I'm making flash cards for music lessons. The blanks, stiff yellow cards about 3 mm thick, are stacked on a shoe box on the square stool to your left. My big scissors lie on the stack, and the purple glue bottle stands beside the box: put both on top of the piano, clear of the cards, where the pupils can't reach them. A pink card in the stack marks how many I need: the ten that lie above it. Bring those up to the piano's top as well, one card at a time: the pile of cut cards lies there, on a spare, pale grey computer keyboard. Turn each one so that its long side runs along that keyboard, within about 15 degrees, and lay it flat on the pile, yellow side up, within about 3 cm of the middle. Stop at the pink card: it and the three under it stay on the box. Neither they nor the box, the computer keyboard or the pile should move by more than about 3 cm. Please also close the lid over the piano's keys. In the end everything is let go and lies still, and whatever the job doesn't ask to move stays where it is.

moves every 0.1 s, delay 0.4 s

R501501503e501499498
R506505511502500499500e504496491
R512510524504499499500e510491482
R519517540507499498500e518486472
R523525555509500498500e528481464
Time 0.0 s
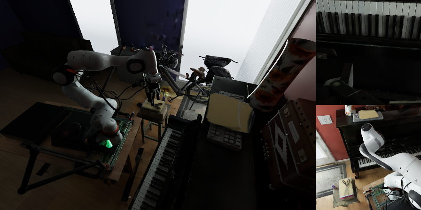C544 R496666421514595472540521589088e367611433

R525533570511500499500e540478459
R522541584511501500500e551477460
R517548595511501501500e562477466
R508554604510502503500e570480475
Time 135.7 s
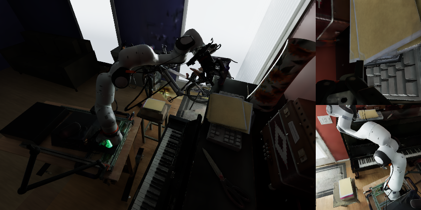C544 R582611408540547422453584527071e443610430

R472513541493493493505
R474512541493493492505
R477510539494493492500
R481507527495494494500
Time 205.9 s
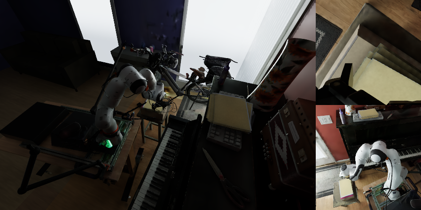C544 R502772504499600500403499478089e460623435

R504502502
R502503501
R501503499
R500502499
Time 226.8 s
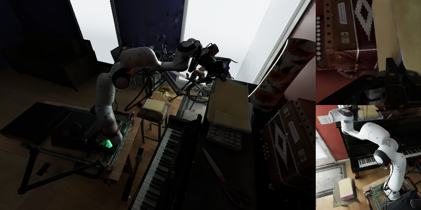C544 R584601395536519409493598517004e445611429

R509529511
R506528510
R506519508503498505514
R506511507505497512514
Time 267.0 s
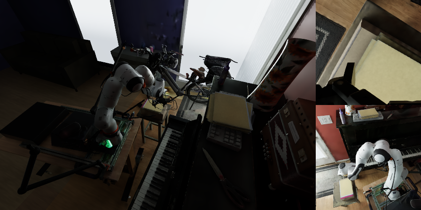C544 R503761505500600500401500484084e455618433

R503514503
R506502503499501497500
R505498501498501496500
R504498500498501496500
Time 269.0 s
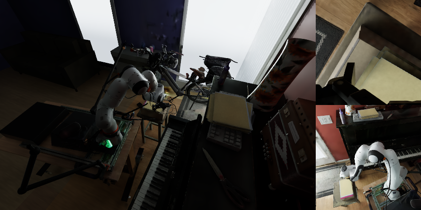C544 R503776505501600500402500481084e462626437

R500499501501475501500e500500499
R500499501501472501500e501500499
R500500501500469501500e501500499
R500500501500467501500e501501499
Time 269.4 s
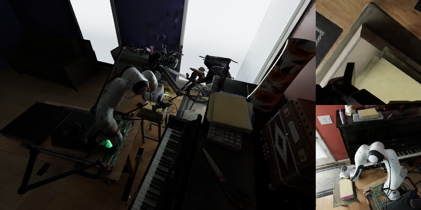C544 R503776504501600499404501472084e462626437

R500500501500465501500e501501499
R500500501500463501500e501501499
R500500501500461501500e501501499
R500500501500460501500e501501499
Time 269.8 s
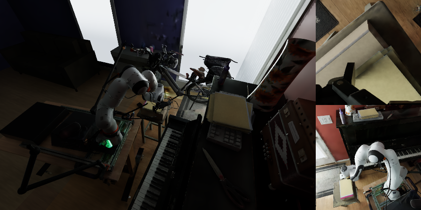C544 R503776504501600499415501447084e462626437

R500500501500460501500e501501499
R500500501500459501500e501501499
R499500501500460501500e501501499
R499500501500460501500e501501499
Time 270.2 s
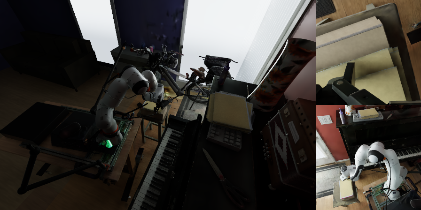C544 R503776504501600500439500420084e462626437

R499500501500461501500e501501499
R499500501500463501500e501501499
R499500501500465501500e501501499
R499500501501467501500e501501499
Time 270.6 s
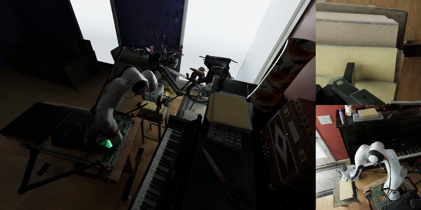C544 R503776504501600500475500403084e462626437

R499500501501469501500e501501499
R499500501501472501500e501501499
R499501501501475501500e502501499
R499501501501479501500e502501499
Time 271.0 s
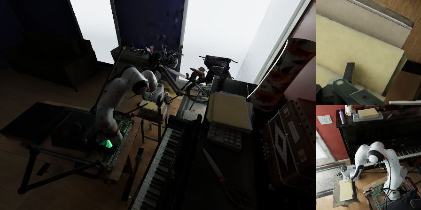C544 R503776504501600500510500401084e462626437

R500501501501484501500e502501499
R500501501501488501500e502501499
R500500501501492501500e502501499
R500500501501495501500
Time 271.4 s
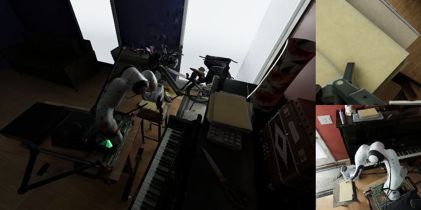C544 R503776504501600500536499407084e462626437

R500501501501497501500
R500501501501497501500
hold
hold
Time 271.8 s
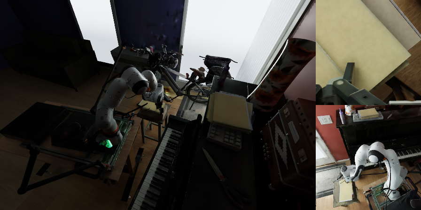C544 R503776504501600500545499411084e462626437

hold
hold
hold
hold
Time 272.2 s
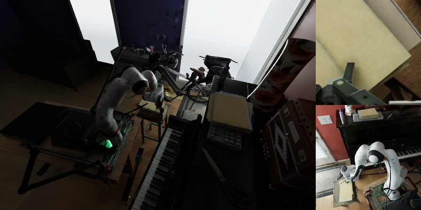C544 R503776504501600500547499412084e462626437

R499501501
R498501502
R498501502
R499501502
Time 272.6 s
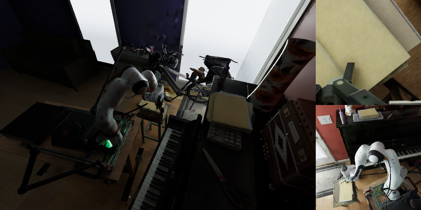C544 R503776504501600500548500412084e462626437

R499501502
hold
hold
hold
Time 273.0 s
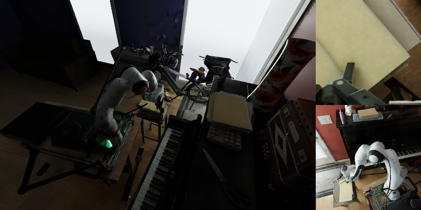C544 R503776504500600501548500412084e462626437

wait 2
R489486505497508499500
R477471510495515497500
R467470513492521495500
R461472510489524492500
R460477506489526489491
R464482502490527487491
R470485498491527485489
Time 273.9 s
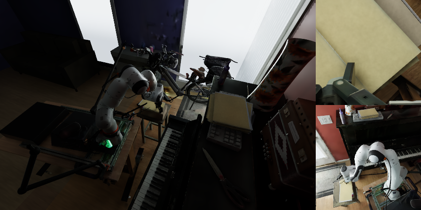C544 R500774508500600501541501409084e461625438

R475485497492527484500
R479486497494526482492
R481486498496526481495
R483487499498525480492
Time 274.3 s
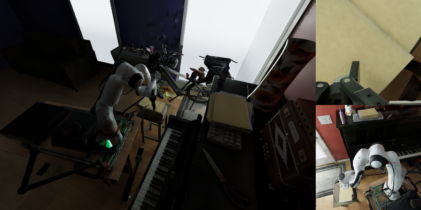C544 R486770514504600493517493402075e452620445

R484487500500525479500
R485487501502524479493
R486487503504523478500
R488486504506523478492
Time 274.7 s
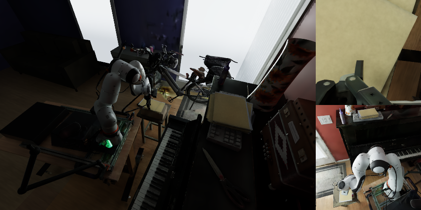C544 R477770516514598487490488401066e444618450

R490484505508523478500
R491482506510522478495
R492481507512521479500
R492480508514520479500
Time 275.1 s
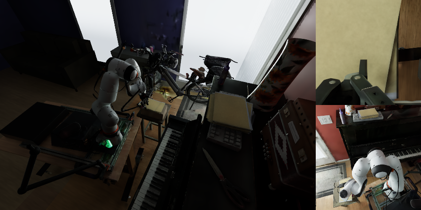C544 R469770519525596485466494406059e438617455

R492479509515520479500
R492479511517519480500
R492479513519519481500
R492480514521518482500
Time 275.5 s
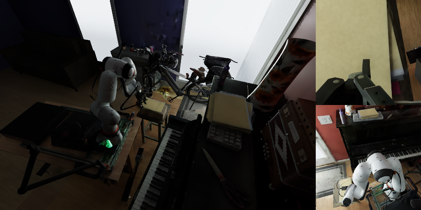C544 R462769522537592487447509416053e433617458

R492480514522517482500
R492480515523516484500
R491481517524515485500
R490485518526515486500
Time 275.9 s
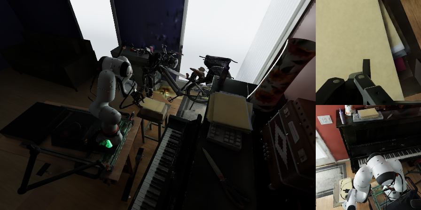C544 R456767526548588493435530430053e427616460

R489490519527514487500
R488504519526513489500
R488515518524511491500
R490521517521509492500
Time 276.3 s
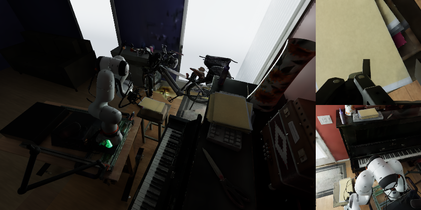C544 R450766530556583502429550449053e423616462

R500522516516506490500
R508519516512503488500
R512513516509502488500
R516506517508501487500
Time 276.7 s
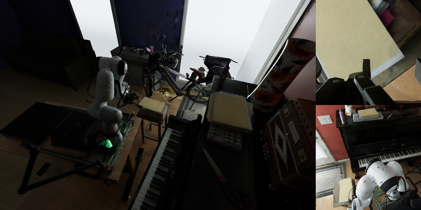C544 R443768533563577513428563471053e420618466

R518500518508500487500
R518495518508499487500
R518493517507499489500
R517491516507499490500
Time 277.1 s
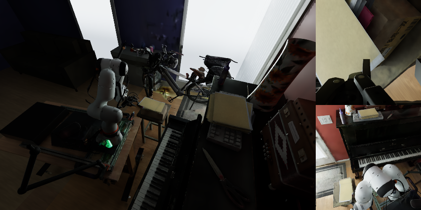C544 R442776533568571515432570479053e419624473

R518490516507499490500
R518489516507499490500
R515490516506499491500
R511491515506498493500
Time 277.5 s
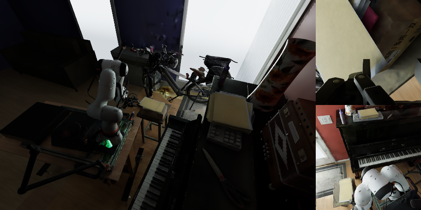C544 R445778534574565517437575481053e418628476

R509491515506498494500
R508490514506498495500
R508490514506499495500
R507490514506499495500
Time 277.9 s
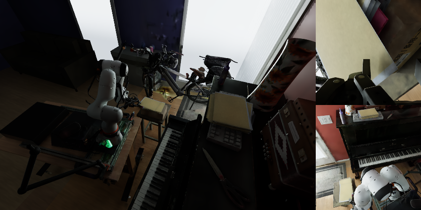C544 R448777535577562517441578482053e418629477

R505492511505499496500
R503495507503499497500
R502498503
hold
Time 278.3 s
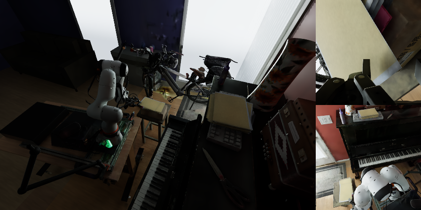C544 R449777536578560519442580483053e417629478

hold
hold
hold
hold
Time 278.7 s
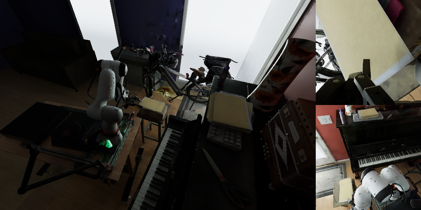C544 R450775539579557522445582485053e416629478

hold
R505499502500500497500
R510498504501500495500
R513497504502500492500
R514498504502500491500
R507495502502500491488
R501492501502500492488
R498486501503500489475
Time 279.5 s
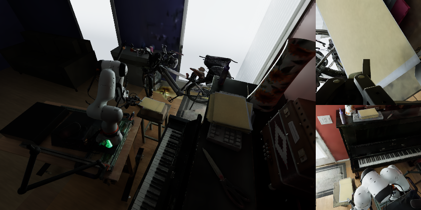C544 R452774539581554522448584486053e416630479

R498481501504500486485
R501478500505500485471
R504478500505501484481
R509477500504501486473
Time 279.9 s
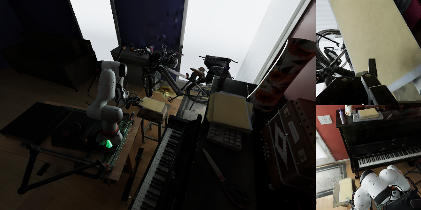C544 R455772540586546523456589488041e414632480

R512476501503501487479
R516469502502501490489
R518463503501501493500
R521455503501501496500
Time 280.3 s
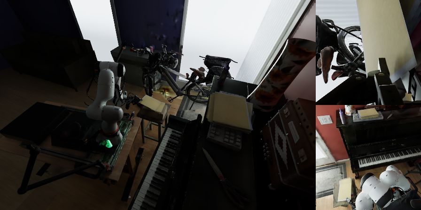C544 R455765541592530526471595492016e410633482

R522445503
R516455500
R510469495497500501496
R504485491496500502496
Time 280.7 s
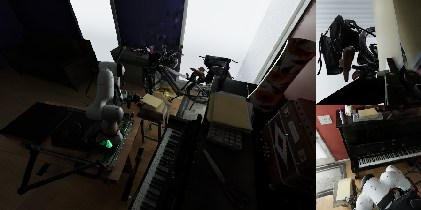C544 R460758542595519526481598496004e409633482

R501495491496499503496
R500499491496499503496
R500499493496499503496
R501498495497500503496
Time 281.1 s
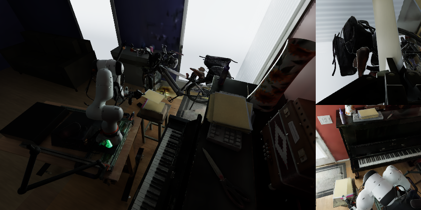C544 R464746545595515525484599499004e410627477

R501497497498500502496
R500498498
hold
hold
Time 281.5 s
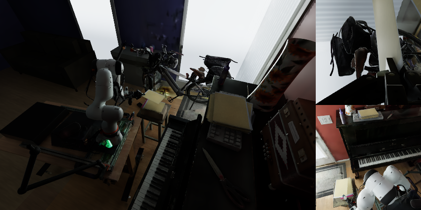C544 R464746543595517526483599497004e410626476

R499502501
hold
hold
hold
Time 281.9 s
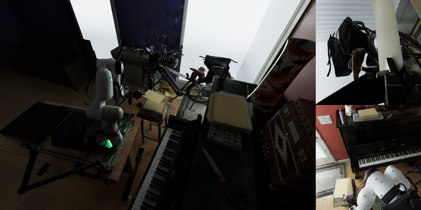C544 R465745542595519526482598495004e410624474

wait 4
R512486485500505499496
R523472469500510499496
R533457454500514499496
R537445443500517498496
R537439438499517498496
R524452451499512498496
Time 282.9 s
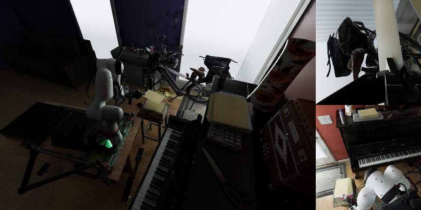C544 R466745541595519524482598495004e411623473

R523453450499512498496
R524453447500514499496
R530449441500516498496
R534444437500517498496
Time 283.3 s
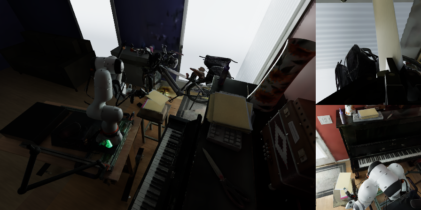C544 R477733529598518510482598498004e414616464

R534442435499517498496
R533443434499518499496
R532443434500518499496
R531444435500518499496
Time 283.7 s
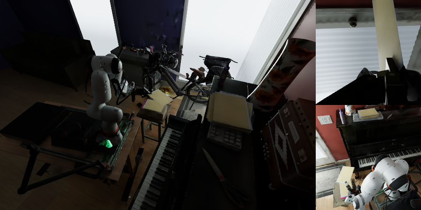C544 R486721517599517497483599500004e414609453

R530445435500518499496
R529445437500518500496
R528445439500518500496
R527442443500518500496
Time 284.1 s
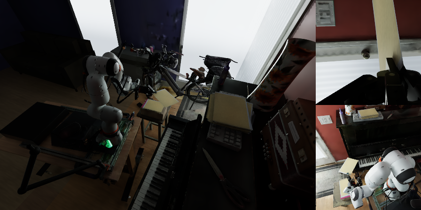C544 R498705501597515480486599503004e414603439

R527440447500519500496
R527437453501520501496
R527436458501520502496
R527435462501521502496
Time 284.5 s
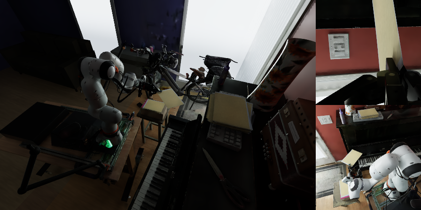C544 R509689484592513464488599505004e412601427

R527435464501521502496
R527436466501521502496
R527437467501521502496
R527437468501522502496
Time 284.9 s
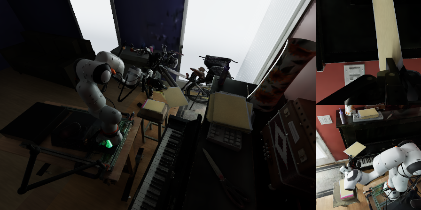C544 R519670471585512448490599507004e410600418

R528439470501522503496
R530440472500522503496
R531442474500522503496
R532442475501522502496
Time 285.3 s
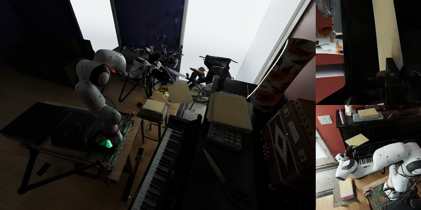C544 R528648460573512433492599509004e410600417

R532443476501523502496
R534445475502522503496
R536447474502521503496
R536460474502517503496
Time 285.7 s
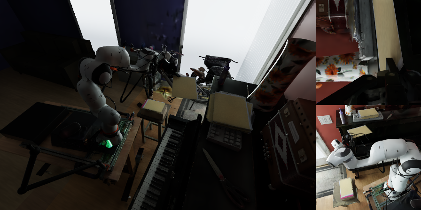C544 R537627449559511420494599510004e414600420

R535472475502513502496
R532481477503510502496
R524489486503507502496
R527494485503504502496
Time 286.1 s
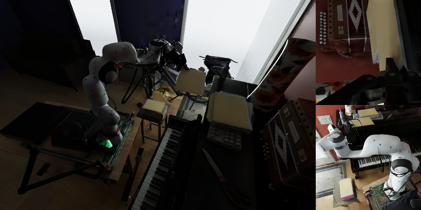C544 R547609439544512411496599511004e422602428

R531497482504501502496
R535499476504500502496
R529500480504500501496
R530501479503499501496
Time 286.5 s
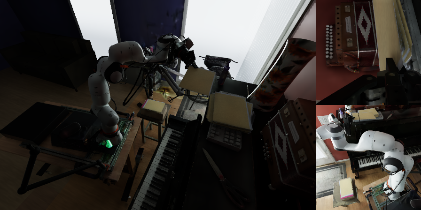C544 R555601429535512407496599511004e430605432

R531503479504498501496
R535504476504497502496
R529503481503498502496
R530503480503498501496
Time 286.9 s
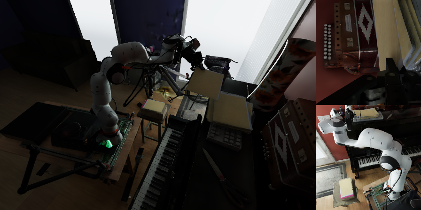C544 R564600421534514407495599513004e434606433

R532503479503498501496
R536503476504497501496
R530503481503498501496
R531502479503498501496
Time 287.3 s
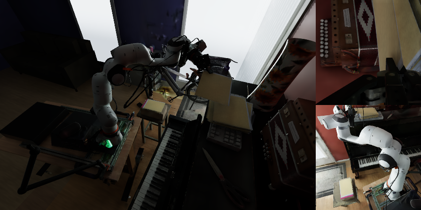C544 R572600412536515408494599514004e437607431

R533503479503497501496
R537503476504497501496
R531502481503498501496
R523509491
